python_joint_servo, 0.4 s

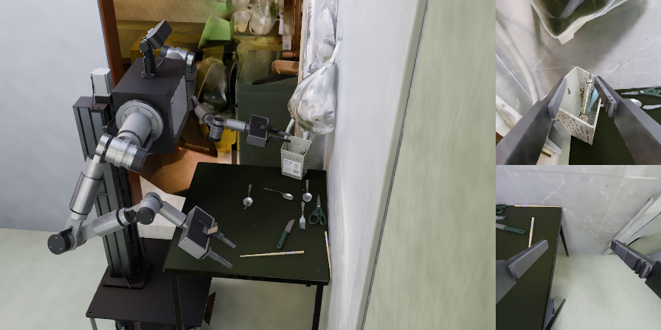R joints 68 -68 -69 -137 27 68 2, 318 -410 178, 77 -3 -64, 0 -100 4, 88. L joints -76 -65 144 -119 72 61 -77, 476 311 190, 97 3 -23, 1 -100 -8, 38. Camera 491 -1562 1322, -8 82 -56, 99 10 0
right.servo_j([1.179, -1.193, -1.206, -2.397, 0.476, 1.187, 0.029])
right.gripper.move(0.088)
left.servo_j([-1.322, -1.128, 2.511, -2.080, 1.255, 1.063, -1.349])
left.gripper.move(0.038)

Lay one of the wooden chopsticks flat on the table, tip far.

right.servo_j([1.681, -1.325, -1.438, -2.248, 0.276, 1.711, -0.009])
right.gripper.move(0.041)
left.servo_j([-1.193, -1.016, 2.529, -2.239, 1.220, 1.108, -1.299])
left.gripper.move(0.039)
